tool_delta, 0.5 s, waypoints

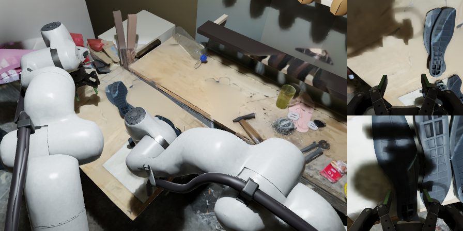R -72 1057 492, 13 99 5, 78 -13 61, 66. L -367 951 733, 11 99 -8, 92 -7 39, 71. Camera 1087, 0 83 55, 100 0 0

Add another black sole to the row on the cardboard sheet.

R442564413504507498499 L499562529500500500501
